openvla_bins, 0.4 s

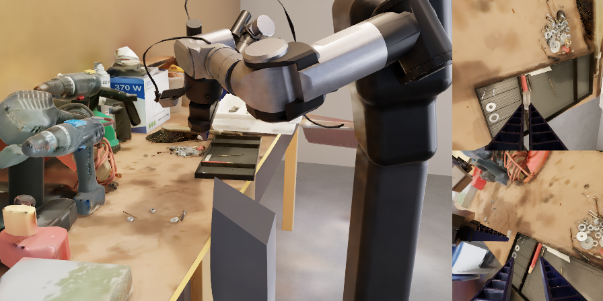R -36 -124 1360, -48 76 -43, -31 31 90, 35. L -54 -36 1264, -6 64 77, 24 -74 63, 8. Camera 459, 0 -95 -31

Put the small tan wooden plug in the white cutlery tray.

127 135 123 108 124 95 86 134 113 147 162 125 131 0
